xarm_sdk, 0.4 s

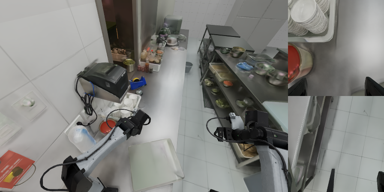R 272 -354 315, 47 1 -88, 0 -100 -1, 98. L 338 158 235, 60 15 -79, -12 -96 -27, 65. Camera -41 70 892, 70 4 -71, 7 -100 2
right.set_servo_cartesian([272.0, -354.4, 315.0, -179.5, -28.2, 0.0])
right.set_gripper_position(850)
left.set_servo_cartesian([337.8, 158.5, 235.3, -161.2, -33.7, -17.7])
left.set_gripper_position(567)

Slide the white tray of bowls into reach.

left.set_servo_cartesian([408.9, 139.8, 205.4, -146.1, -37.1, -30.5])
left.set_gripper_position(458)
